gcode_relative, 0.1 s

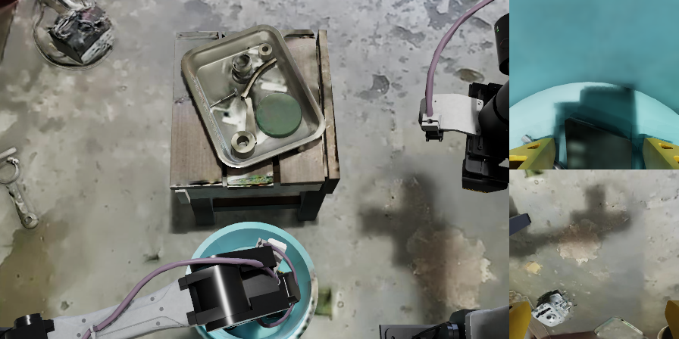R 285 -329 493, -1 -1 -100, 98 -21 -1, 91. L 171 -28 30, 49 -20 -85, -39 -92 -1, 55. Camera 16 -4 1201, 32 0 -95, -1 -100 0

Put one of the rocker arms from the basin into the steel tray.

T2 G91 G1 X-0.1 Y-0.2 Z-2.1 A0.0 B0.0 C0.0 S54.6
